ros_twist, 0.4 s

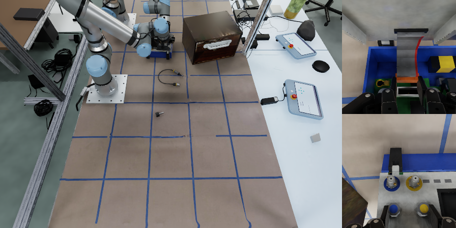R 397 -69 140, 3 57 -82, -100 7 1, 56. L 389 -10 55, -5 -64 -76, -100 7 0, 31. Camera 436 -1136 1006, 0 49 -87, 100 -1 0

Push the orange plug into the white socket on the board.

right_twist: {linear: {x: 0.000, y: 0.008, z: -0.001}, angular: {x: -0.08, y: 0.01, z: 0.00}}
right_gripper: {position: 0.016}
left_twist: {linear: {x: 0.001, y: 0.011, z: 0.003}, angular: {x: 0.00, y: 0.00, z: 0.00}}
left_gripper: {position: 0.000}
